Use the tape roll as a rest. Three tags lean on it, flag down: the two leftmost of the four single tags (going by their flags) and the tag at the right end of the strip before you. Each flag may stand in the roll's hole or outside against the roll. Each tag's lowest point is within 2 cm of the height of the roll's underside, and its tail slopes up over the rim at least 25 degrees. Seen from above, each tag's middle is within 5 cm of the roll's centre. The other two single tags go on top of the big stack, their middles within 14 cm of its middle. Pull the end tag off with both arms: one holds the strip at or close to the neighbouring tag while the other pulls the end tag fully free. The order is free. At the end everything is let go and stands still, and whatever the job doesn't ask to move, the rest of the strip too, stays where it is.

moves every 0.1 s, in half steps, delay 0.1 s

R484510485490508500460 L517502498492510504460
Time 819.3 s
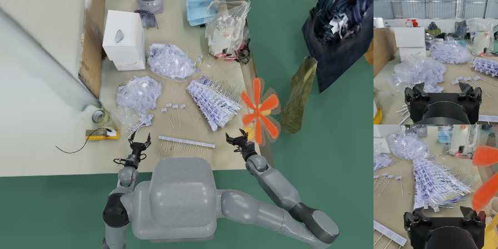C569 R575803356480559578597500525090e628717223 L436798352513528595599498487090e416779196

R468522469482514501460 L537504496484518508460
R445522464480514502460 L550496499483526509460
R446526462479514501460 L558498498483530509474e422506556
R442526464477512500471 L558498498481530511486e418504568
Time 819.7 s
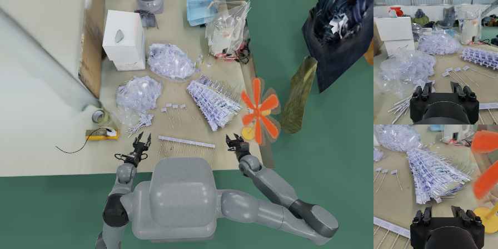C569 R569808349490570570599503511035e629717231 L445800351526543587596501471040e405779204

R446524465477512500485 L562502496481530511494
R445522469482510501500 L567500497484532510500
R451522471483510499500 L565508495483532512500e302400665
R457526471483510499500 L562516493483534515500
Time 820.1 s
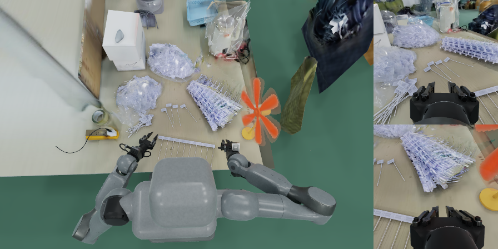C569 R561814342498580559600504498020e631715250 L458801350541556572587501450035e380772226

R459526475484508500500 L567518492486536512500
R465528477484506500500 L566518494488536511500
R471528479486506499500 L565520495490534513500e467430645
R482516491491502498500 L540512498494520508500e482450596
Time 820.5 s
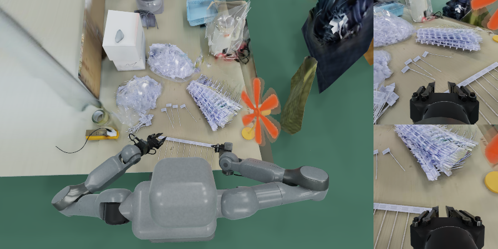C569 R555819337502586550599504490020e630712268 L473805348553566553571500430035e364757255

R482514491493502499500 L536512500497520508500
R486520489493506499500 L556520494494528508500
R486516492493502499500 L547514499495522506500e509472582
R489516491493502499500 L544516499498522506500e514476575
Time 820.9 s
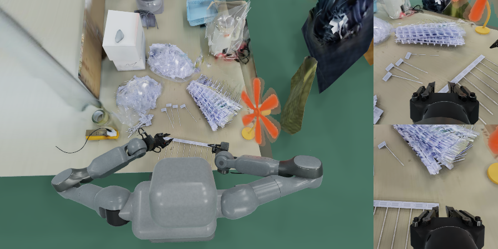C569 R552822335503589546599503487020e627711279 L482808347557570542559501419035e364751273

R491516493493506499500 L559522496496528505500
R491514493496504499500 L551518497496522505500
R489514494496502499500 L546520501499522504500e529486564
R490518490493504499500 L558524495499528504500
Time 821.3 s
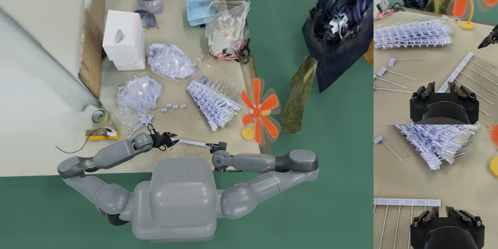C569 R551825333505591542599502484020e624712285 L493811346562573530543500410035e369749287

R492516494494504501500 L551522500500524503500
R491516495496502499500 L551522500500522503500
R491518493493504499500 L558526498499526504500e548476574
R491514493494504501500 L554520497499524502500e544466573
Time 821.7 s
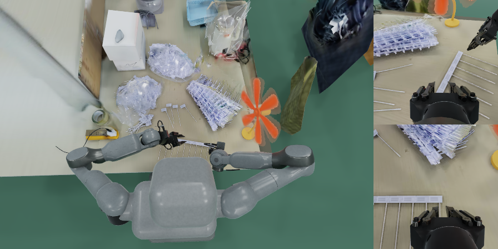C569 R549828331506592538598501480020e622712290 L506816344565574517525500403035e378747299

R496506499 L546522503501524506500
R500504497 L555528498499528504500
L555520498499524502500
L543522504500520503500e554478551
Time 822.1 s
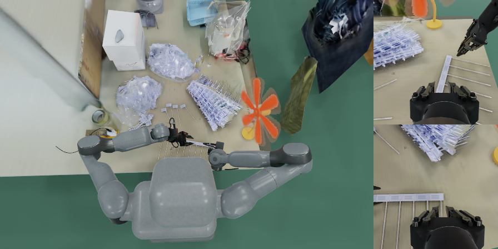C569 R548829331506593537598502480020e621713292 L517820343566575504507500400035e389743312

L546520501500520503500e559472552
L541518500502520504500
L530516501500514503500
L523514503500512503500
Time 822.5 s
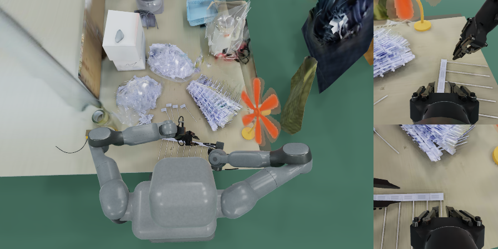C569 R548829331506593537598502480020e621713292 L526823342565576495493500400035e399740320

L520510503500510503500
L519508502500508500500e529482521
L516506502500506500500e526480518
L510508503500506503500
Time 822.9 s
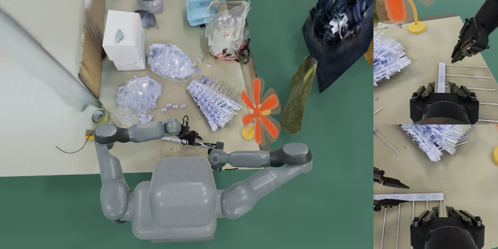C569 R548829331506593537598502479020e621713292 L530825342564577491487499401035e405739323

L513506500500506500500
L513506500502506501500
L510506500
L507502501
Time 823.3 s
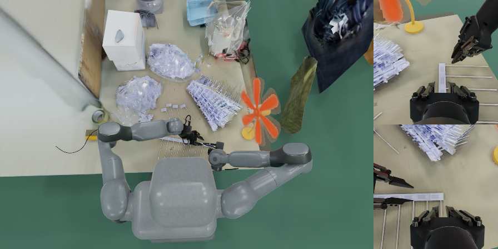C569 R548829331506593537598502479020e621713292 L533826342563577489483500401035e408737325

Le506490505
Le505490504
hold
hold
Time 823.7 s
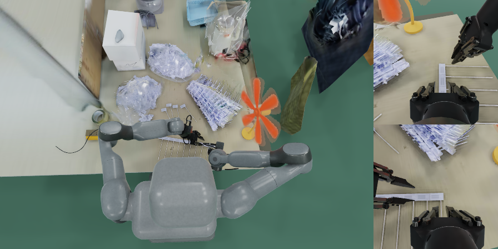C569 R548829331506593537598502479020e621713292 L533826342562577489483499401035e409737326

hold
R501514508 L508514499
R502530514498498499500 L517530495
R503534512 L515534491
R501530508 L511530493
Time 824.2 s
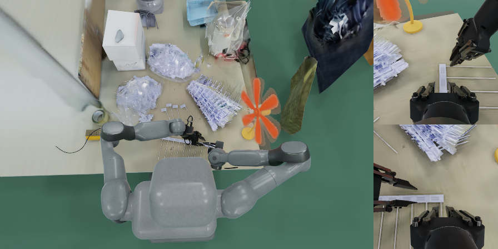C569 R549833333507593537598501480020e620714294 L535830341563577489483500401035e412739326

R500526503 L508524499
R498524499 L507524498
R500514497500500500480 L504514498498500499466
R500506497500500500480 L501506498498500499466
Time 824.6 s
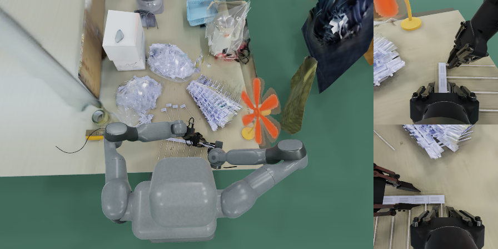C569 R549837334507593537598501480011e618715296 L537834341563577489483500401023e414741326

R500502497500500500490 L500502500499500502478
L498502499499500502482
L498502499500500500482
L498502499500500500482
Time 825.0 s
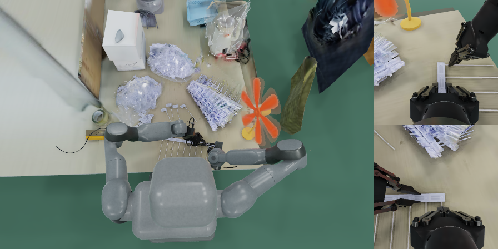C569 R549838334507593537598501480001e619716296 L537834341563577489483499401019e414741326

R507500498
R515500497
R525500494
R531498494
R528492494
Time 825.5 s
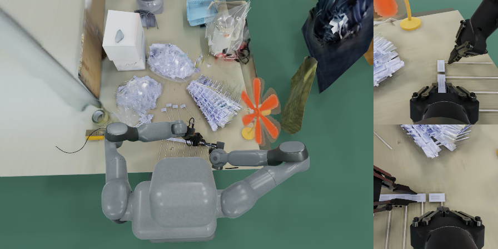C569 R553838333507593537598501481001e621715292 L537834341563577488483499402019e414741326

R524486496
R518474499
R512468502
R507474501
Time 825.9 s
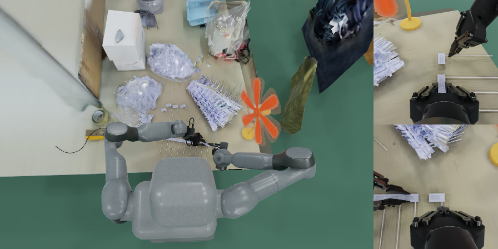C569 R556834332507593537598501481001e624713285 L537834341563577488483499401019e414741326

R504478501
R504478501
R503480502
R502482504
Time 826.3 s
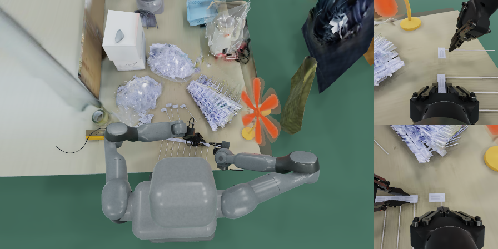C569 R557830332507593537598501480001e626712281 L537834341563577488483499402019e414741326

R500482503
R500482503
R502484501
R502490501
